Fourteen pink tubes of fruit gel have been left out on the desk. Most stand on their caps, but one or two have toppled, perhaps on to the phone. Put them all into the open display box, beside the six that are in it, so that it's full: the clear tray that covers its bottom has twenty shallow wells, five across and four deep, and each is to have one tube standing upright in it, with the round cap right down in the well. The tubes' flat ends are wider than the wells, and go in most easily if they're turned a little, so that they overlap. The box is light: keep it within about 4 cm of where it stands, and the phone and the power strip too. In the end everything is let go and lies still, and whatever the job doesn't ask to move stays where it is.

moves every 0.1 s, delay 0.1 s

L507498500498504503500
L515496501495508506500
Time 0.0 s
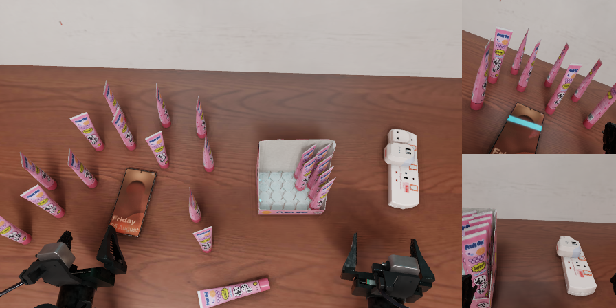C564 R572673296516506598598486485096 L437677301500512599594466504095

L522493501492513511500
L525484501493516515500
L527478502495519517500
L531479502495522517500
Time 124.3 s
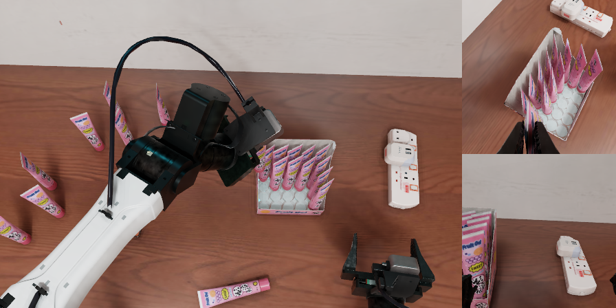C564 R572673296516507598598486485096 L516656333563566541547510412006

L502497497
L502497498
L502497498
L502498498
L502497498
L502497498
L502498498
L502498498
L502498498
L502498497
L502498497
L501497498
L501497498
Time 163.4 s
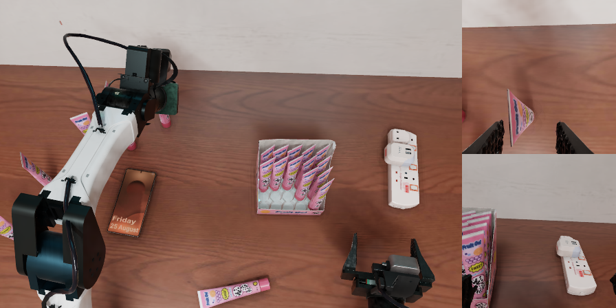C564 R572673296516507598598486485096 L463684382503576565600502493034

L492487506503497499500
L492488506503497499500
L492488506503497499500
L492487506503497499500
L492487506503497499500
L492488506503497499500
L492487506503497499500
L492488506503497499500
L492488506503497499500
L492488506503497499500
L492488506503497499500
L492487506503497499500
L493488505503497499500
L495491503502498499500
L497494502
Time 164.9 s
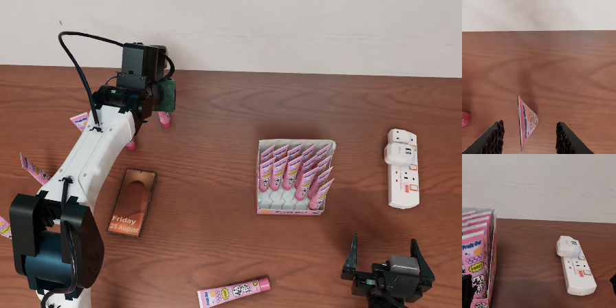C564 R572673296516507598598486485096 L461682383503575567600502494034

L497494502
L497494502
L498494502
L498494502
L498494502
L498494502
L498494502
L498494502
L499495501
L500497500
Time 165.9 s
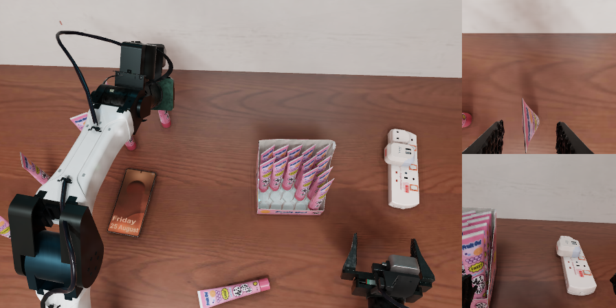C564 R572673296516507598598486485096 L460681384502574567600501495034

L501498500
L501498500
L499504502
L496510505499499500500
L496517505
L497523504496499500500
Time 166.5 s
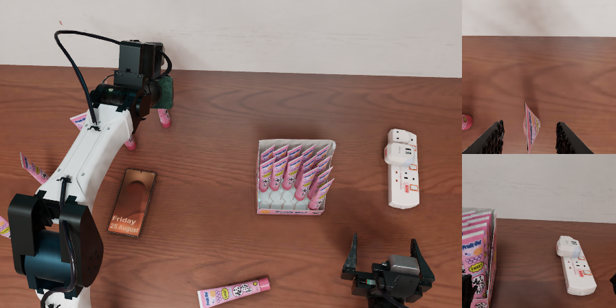C564 R572673296516507598598486485096 L460681385502574568600501496034

L499522501496500501500
L500519500496500501500
L500511499
L500507499
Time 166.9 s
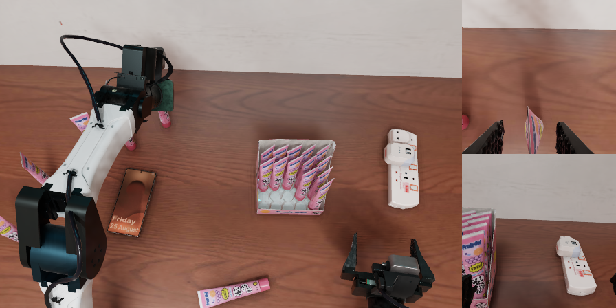C564 R572673296516507598598486485096 L459687386501576566600501497034

L500505499
L500504499
L500504499499500500466
L500504499499500500466
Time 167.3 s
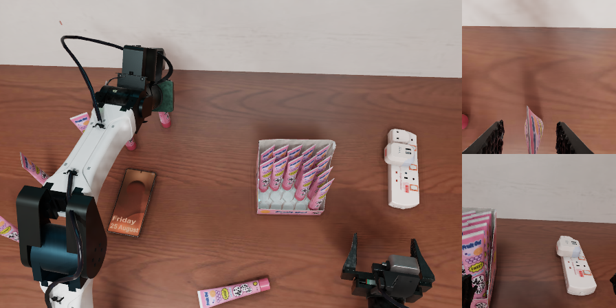C564 R572673296516507598598486485096 L459687386501576565600501497023

L500504499499500500489
L500508497
L501508497
L501508497
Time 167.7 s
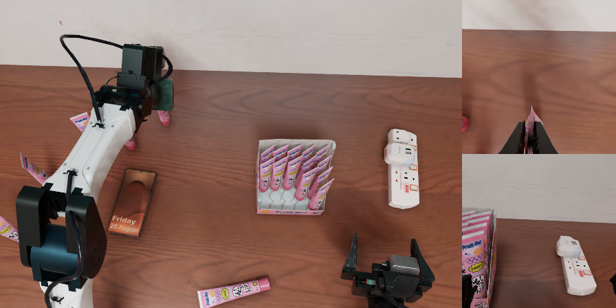C564 R572673296516507598598486485096 L459687386501575566600501497005

L501499496
L501490496
L506475493
L510460493
L512459492
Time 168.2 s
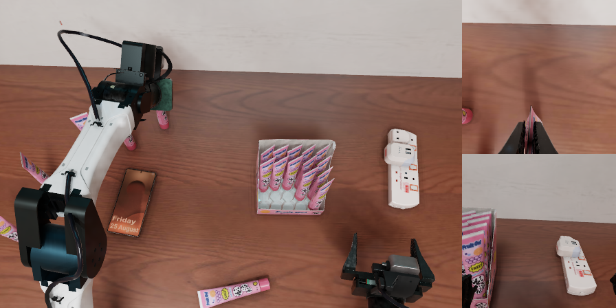C564 R572673296516507598598486485096 L459685384500578563600502497005

L512458492504501500496
L511465494505501500496
L511469495505501500496
L509471495505501500496
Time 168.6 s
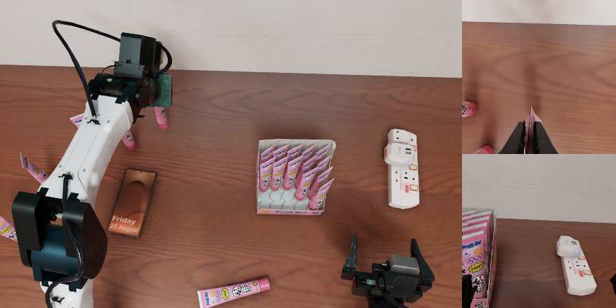C564 R572673296516507598598486485096 L459681383500579561600502498005

L508471496505501500496
L508471496505501500496
L508471496505502500496
L508472496505502500496
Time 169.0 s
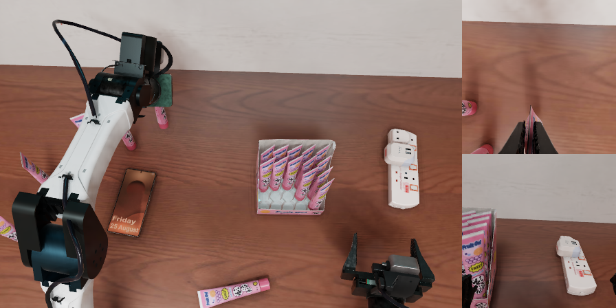C564 R572673296516507598598486485096 L459681383500579561600502499005

L508473496505502500496
L509473496505502500496
L509473496505502500496
L508473496505502500496
L509473496505502500496
L509473496505502500496
L508473496505502500496
L508473496505502500496
L509473496505502500496
L509473496505502500496
L508473496505502500496
L508473496505502500496
L509473496505502500496
L508473496505502500496
L508473496505502500496
L509473496505502500496
L508473496505502500496
L508473496505502500496
L515472489505504500496
L521472481505507500496
L530473470505511500496
L536477463505514499496
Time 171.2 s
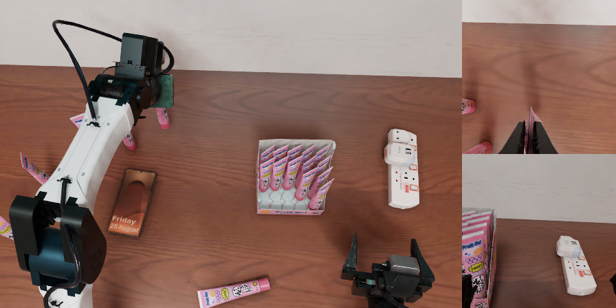C564 R572673296516507598598486485096 L461678380501578562600502497005

L537482461504516500496
L538485460503517500496
L538487460502517500496
L539487458502517499496
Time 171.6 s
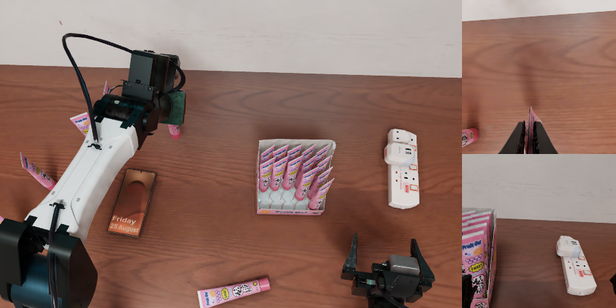C564 R572673296516507598598486485096 L470676370508577564599502485005

L531487468503514499496
L530487468503514499496
L531489465503515499496
L536490459502517499496
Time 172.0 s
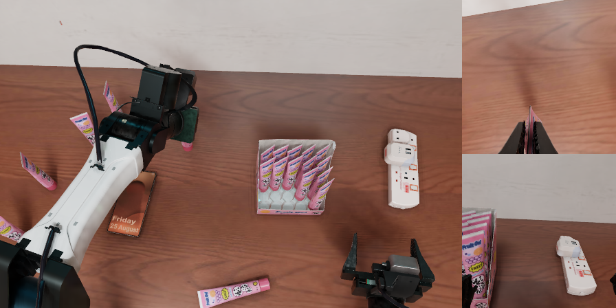C564 R572673296516507598598486485096 L478675361515576563597502474005

L531489467502515499496
L530488467503515499496
L530490464503515499496
L535491457502517499496
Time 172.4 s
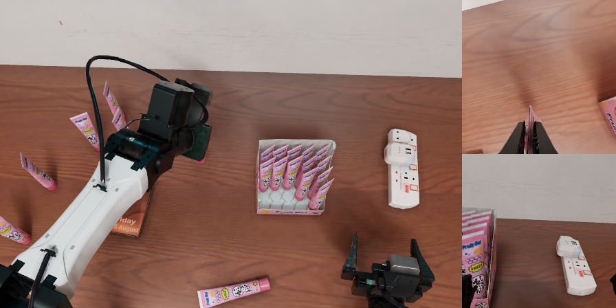C564 R572673296516507598598486485096 L485674352523576561593501463005

L529490466502514498496
L528490466503514498496
L529493463502515499496
L534494457502517499496
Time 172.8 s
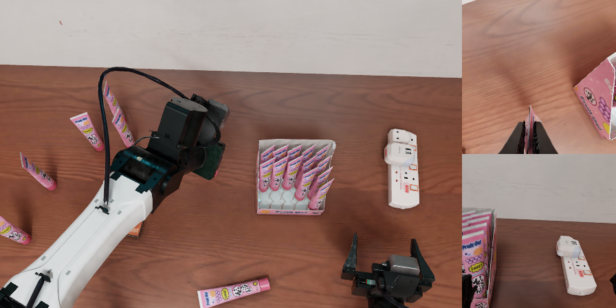C564 R572673296516507598598486485096 L493673342530575558588501453005

L527493466502514499496
L526492466502513499496
L527492463502514499496
L532492457502516499496
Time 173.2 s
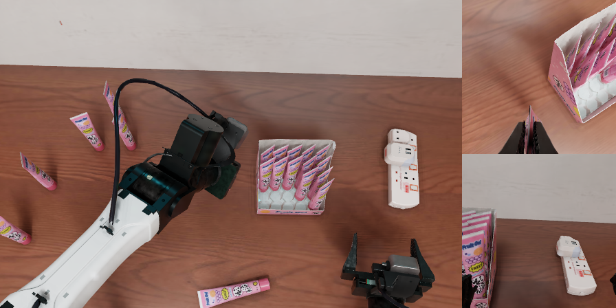C564 R572673296516507598598486485096 L501672333537575555582501443005

L524493465502513499496
L526488470502513499496
L530484472501515499496
L535479471502518499496
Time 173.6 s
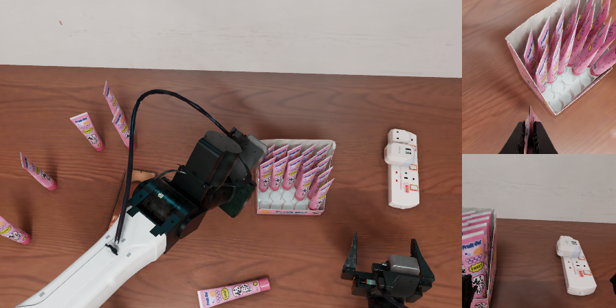C564 R572673296516507598598486485096 L509671325543575551575501434005

L538473491503519497496
L537476509503520497496
L531486515502518499496
L528497514500514500496
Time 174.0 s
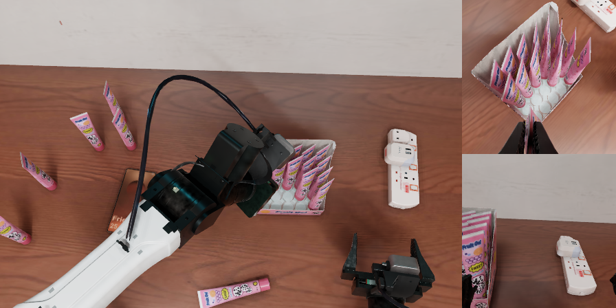C564 R572673296516507598598486485096 L520664324552573545564502424005

L524499516500510500496
L522497515501508499496
L517504508501506499496
L514507502500505499496
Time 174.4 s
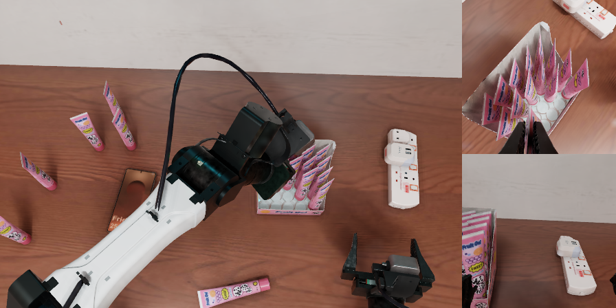C564 R572673296516507598598486485096 L528665330554573541559502419005

L513508499500504499496
L512506498501504499496
L512504496501504499496
L510505495501504499496
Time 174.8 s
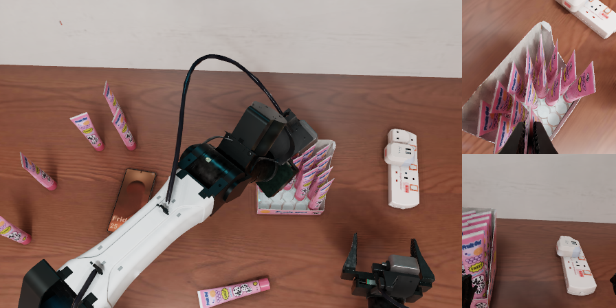C564 R572673296516507598598486485096 L530668332554573541559502419005

L509509494500504499496
L509512493499504500496
L509517490498504501496
L508517489498504501496
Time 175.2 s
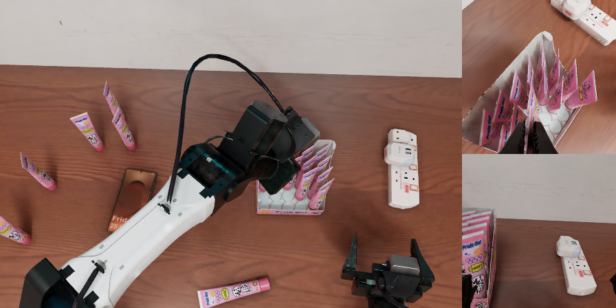C564 R572673296516507598598486485096 L531667334556571543559502419005

L507515489498503501496
L506512489498503501496
L505510489498503501496
L505510489498503502496
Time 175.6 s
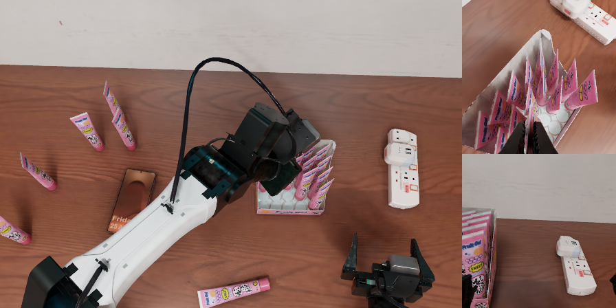C564 R572673296516507598598486485096 L531669333556571542558502419005

L505511489498503502496
L505510490498503501496
L505510490498503501496
L505510490498503502496
L504510490498503502496
L504510490498503501496
L504510490498503501496
L504510490498503501496
L504510490498503501496
L504510490498503501496
L504510490498503501496
L504507491498503501496
L504503494
L503501496
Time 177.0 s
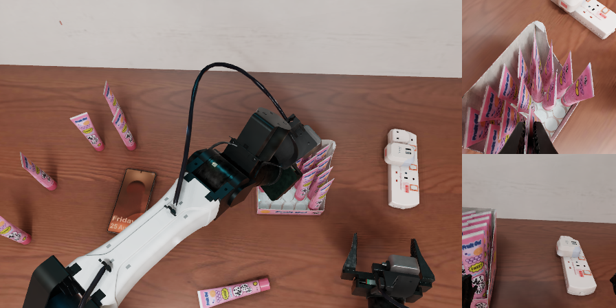C564 R572673296516507598598486485096 L532671332556573540557502418005

L502501497
L502501497
L502501497
L502501497
L501501498
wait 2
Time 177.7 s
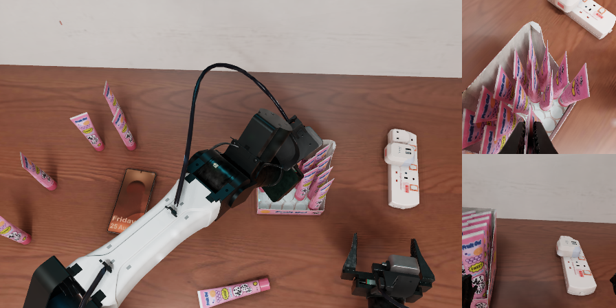C564 R572673296516507598598486485096 L533671331556572540556501417005

hold
L501503500
L502506500
L503508501
L503510501
L504510502499500501496
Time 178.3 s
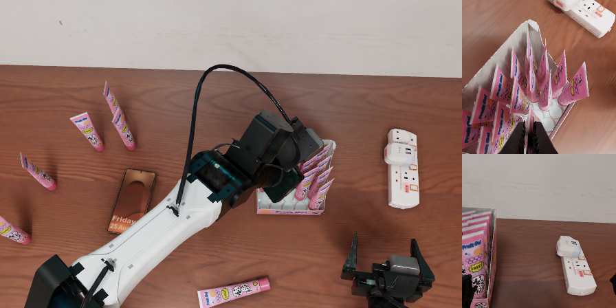C564 R572673296516507598598486485096 L533672331556573539556501417005

L504509502
L504508502
L505505503
L504504503501500500496
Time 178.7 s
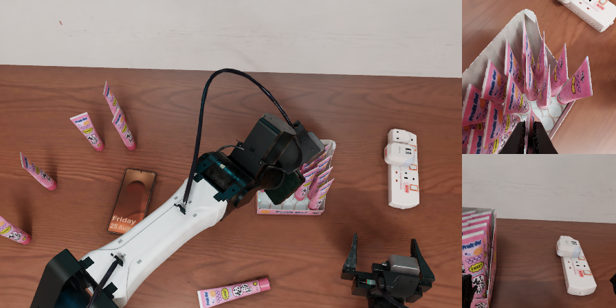C564 R572673296516507598598486485096 L534676331556574538555501417005

L504506503
L504508503
L504507504500500500496
L503507504
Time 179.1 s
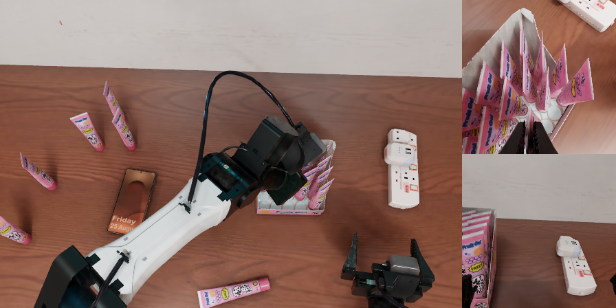C564 R572673296516507598598486485096 L535678331556574537555501416005

L503508504
L503506504
L503506504
L503508504500500501496
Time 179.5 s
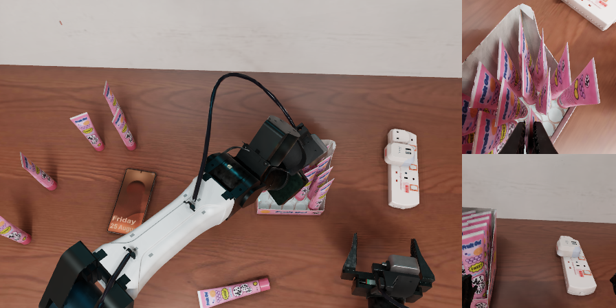C564 R572673296516507598598486485096 L536680332556574537555501416005

L503510503
L503509504
L503506504
L503507504500500500496
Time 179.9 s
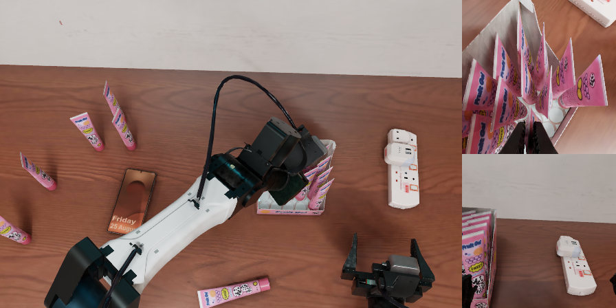C564 R572673296516507598598486485096 L537683332555575536555500416005

L502510503
L502509502499500501496
L501508502
L501509502499500501496
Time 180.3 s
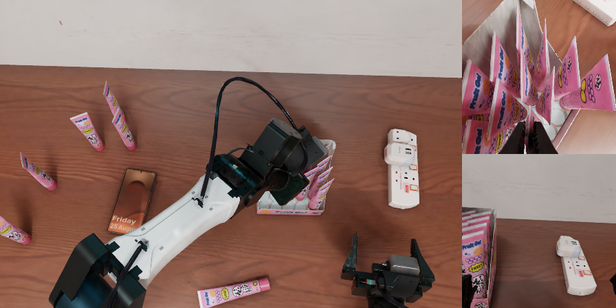C564 R572673296516507598598486485096 L537685333555576536555500416005

L501511501498500502496
L501511501
L500512501
L500515501498500503496
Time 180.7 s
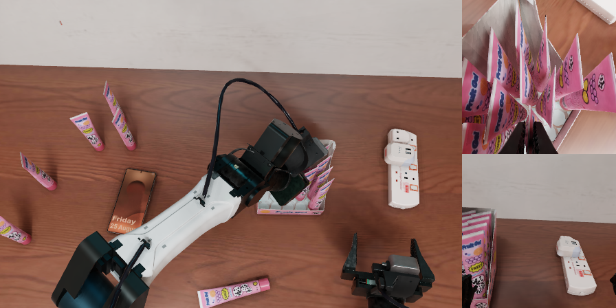C564 R572673296516507598598486485096 L538686333554576536555500416005

L500517501497500503496
L500500500500500500496
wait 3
L500501500500500500516
L500501500500500500516
L500501500500500500512
hold
hold
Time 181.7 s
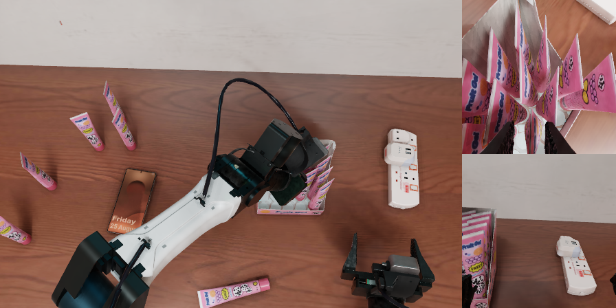C564 R572673296516507598598486485096 L538686333554576535554500416019

hold
L496493497
L492485495
L486472492500498500500
L482458490501497499500
L471444493505490497500
L462439496507485496500
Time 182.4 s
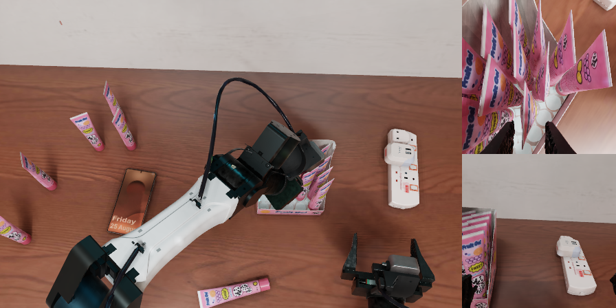C564 R572673296516507598598486485096 L534684329552579533555499416019

L453454499506482497515
L446472505504481499515
L442486509503481500507
L458489510503485500500
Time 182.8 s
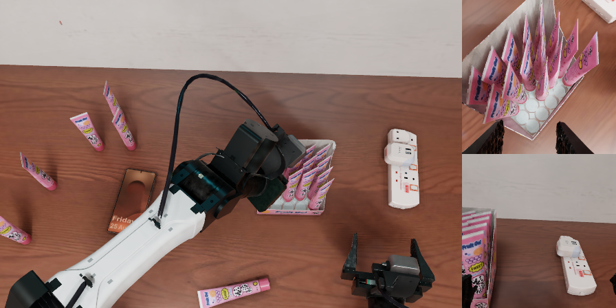C564 R572673296516507598598486485096 L522674327550576541564500423034

L460486509504486499500
L457483508505486498500
L448483507506484498500
L460481508506487498500
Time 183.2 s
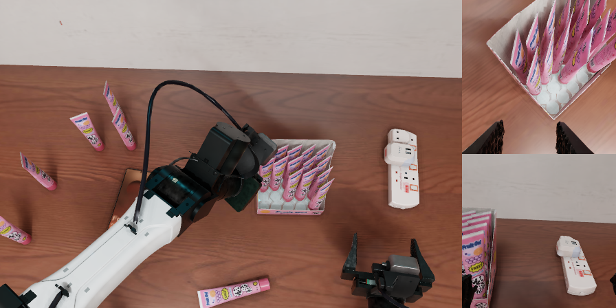C564 R572673296516507598598486485096 L510675329544577546572501431034

L461482507505487499500
L457485507505486499500
L448487506505484499500
L460485506505487499500
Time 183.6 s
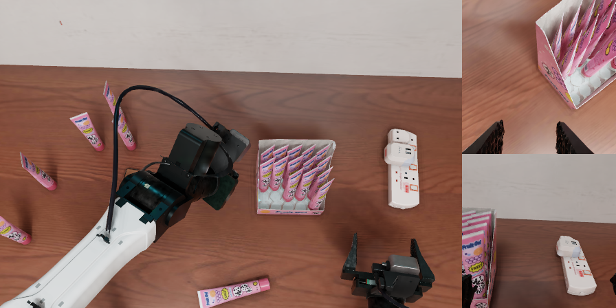C564 R572673296516507598598486485096 L499674330539576552579502439034

L461484506505487499500
L457486505505487499500
L448487505505484499500
L461485504505488499500
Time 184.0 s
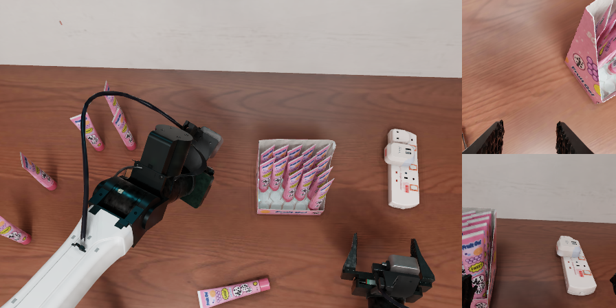C564 R572673296516507598598486485096 L487674331532576557585503448034

L462486504505488499500
L458487504505487499500
L450488504505485499500
L463487503505488500500
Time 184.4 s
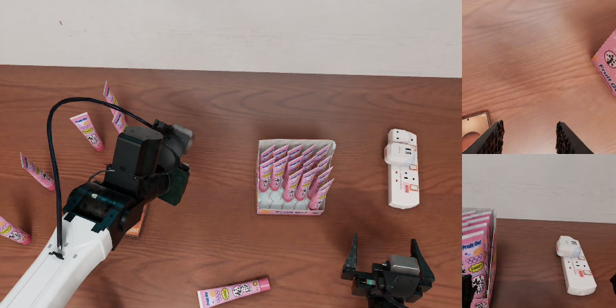C564 R572673296516507598598486485096 L475674333526575561591504458034

L463487502505489500500
L458488502505488500500
L448488502505485500500
L463487501505490500500
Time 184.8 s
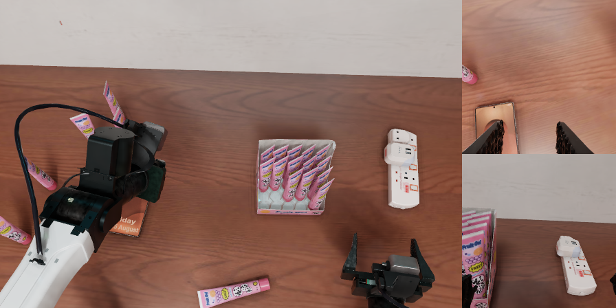C564 R572673296516507598598486485096 L463674334519574565595504469034

L465488501505491500500
L461489501505490500500
L453489501505488500500
L466488500504491500500
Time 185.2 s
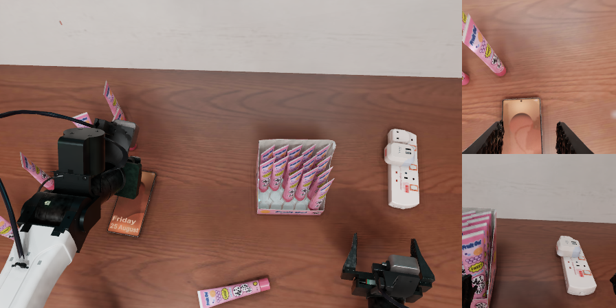C564 R572673296516507598598486485096 L451673335511573568598504480034

L467488500504491500500
L462488500505491500500
L453488500505488501500
L466490499504492501500
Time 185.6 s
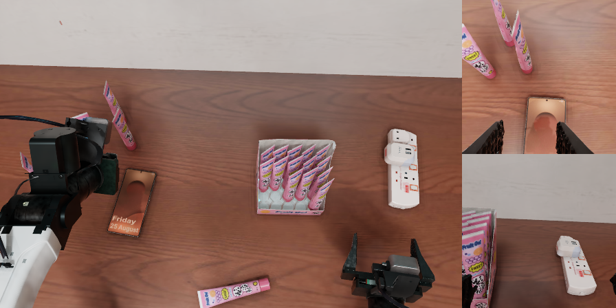C564 R572673296516507598598486485096 L439673336504572570599504490034

L467490499504492501500
L462491500504491501500
L453492500504488501500
L466494500503491501500
